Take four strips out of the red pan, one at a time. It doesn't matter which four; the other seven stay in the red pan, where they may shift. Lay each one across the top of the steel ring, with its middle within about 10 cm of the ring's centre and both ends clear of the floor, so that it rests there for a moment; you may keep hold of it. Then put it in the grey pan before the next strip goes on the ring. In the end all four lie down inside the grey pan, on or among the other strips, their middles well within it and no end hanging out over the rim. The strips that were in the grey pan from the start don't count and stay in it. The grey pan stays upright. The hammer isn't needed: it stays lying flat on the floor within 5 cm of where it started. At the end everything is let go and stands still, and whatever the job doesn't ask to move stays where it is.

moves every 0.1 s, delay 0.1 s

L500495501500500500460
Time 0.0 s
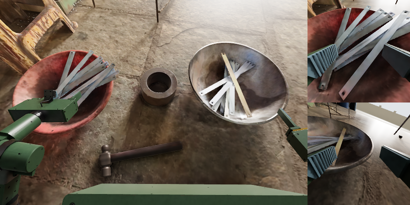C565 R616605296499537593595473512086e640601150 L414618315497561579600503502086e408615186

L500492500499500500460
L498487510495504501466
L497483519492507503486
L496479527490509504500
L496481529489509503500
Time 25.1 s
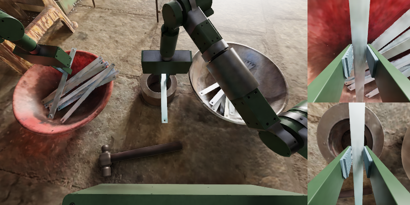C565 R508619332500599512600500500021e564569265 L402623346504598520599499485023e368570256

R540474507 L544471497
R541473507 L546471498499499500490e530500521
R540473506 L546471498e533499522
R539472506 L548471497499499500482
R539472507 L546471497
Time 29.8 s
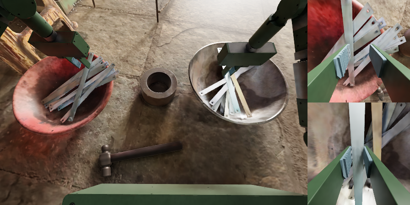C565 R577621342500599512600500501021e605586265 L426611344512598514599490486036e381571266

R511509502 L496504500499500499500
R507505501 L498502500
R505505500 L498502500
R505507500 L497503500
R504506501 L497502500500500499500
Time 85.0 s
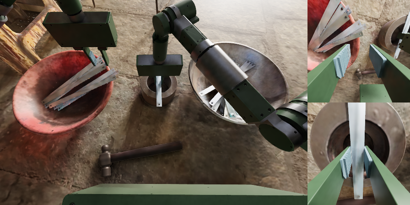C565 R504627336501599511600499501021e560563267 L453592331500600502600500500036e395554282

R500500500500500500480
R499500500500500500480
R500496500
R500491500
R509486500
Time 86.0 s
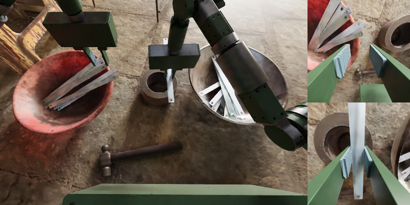C565 R516615334500599512600499504021e569570268 L453592331500600502600500500036e395554282

R547473495500497500490
R545474495
R538478497500498500490
R531482498
R521488498
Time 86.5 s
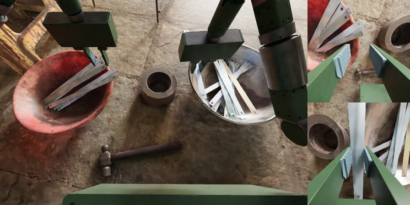C565 R538601332500599512600499509021e583575270 L453592331500600502600500500036e395554282

R513493499500499500490
R506497500
R502499500
hold
hold
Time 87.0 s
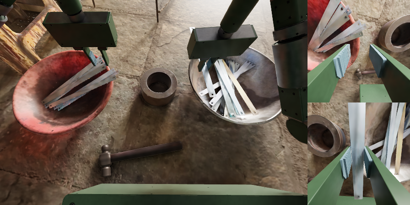C565 R543599331500599512600499510021e587576271 L453592331500600502600500500036e395554282

hold
R503502500
R507505499500498500490
R515510498500497500490
R521514497500496500490
R526518497500495500490
R529520497500494500490
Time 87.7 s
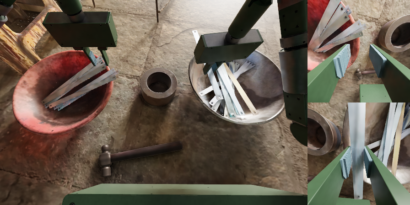C565 R550603330499599512599499515021e593580269 L453592331500600502600500500036e395554282

R523515497500496500490
R523515497500496500490
R527518497500495500490
R522515498499497500490
R519513498500497500490
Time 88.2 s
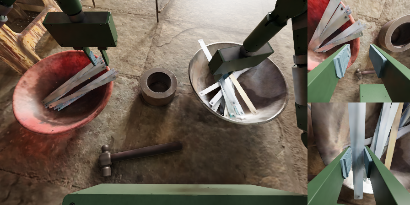C565 R563612328498599511597499524021e604587265 L453592331500600502600500500036e395554282

R522514498500496500490
R524517497499497500490
R523516497500498500490
R518513498
R514511498
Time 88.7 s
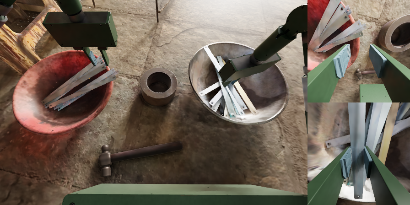C565 R573619327497599511596500529021e613591261 L453592331500600502600500500036e395554282

R511509499
R511509499
R511509499
R511509498
R509509498
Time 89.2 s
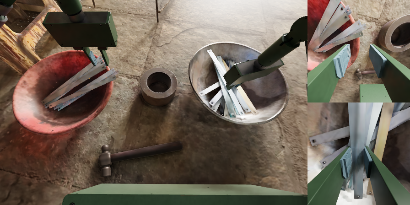C565 R579624327497599511596499530021e618594257 L453592331500600502600500500036e395554282

R508510499e511502496
R505508500e510500498
R503506500
R501503500500500500519
R500501500500500500519
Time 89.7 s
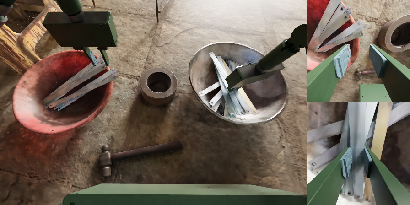C565 R583628327497599511595500530023e622595255 L453592331500600502600500500036e395554282

R500500500500500500515
hold
hold
hold
R500496500
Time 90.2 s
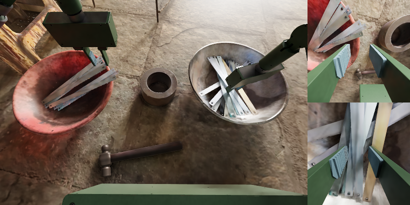C565 R583628327497599511595500530040e622594256 L453592331500600502600500500036e395554282

R500493500
R499484500
R499477500
R500467501
R501460501
R500461501
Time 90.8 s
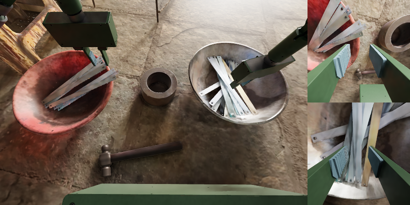C565 R583619326497599511595499530040e622592259 L453592331500600502600500500036e395554282

R499466501e504482518
R499477501e506486513
R501486501
R500494500
hold
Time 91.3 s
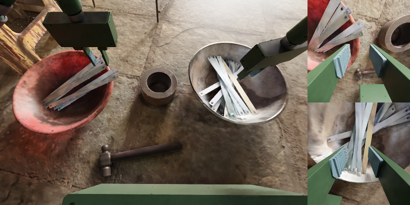C565 R582604327497599511595500530040e622584266 L453592331500600502600500500036e395554282

hold
hold
hold
hold
hold
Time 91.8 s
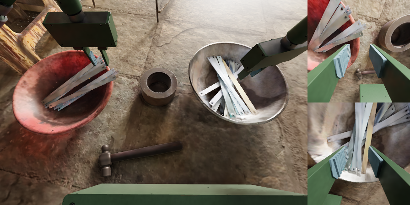C565 R582603327497599511595500530040e622584267 L453592331500600502600500500036e395554282

hold
hold
hold
hold
hold
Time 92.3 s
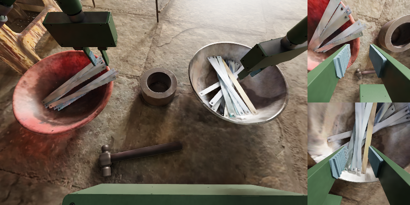C565 R582603327497599511595500530040e622584267 L453592331500600502600500500036e395554282

hold
hold
hold
hold
hold
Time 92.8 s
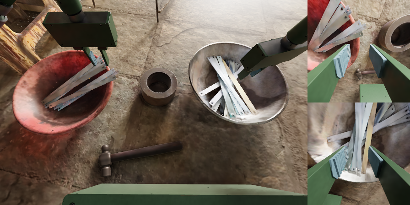C565 R582603327497599511595500530040e622584267 L453592331500600502600500500036e395554282

done
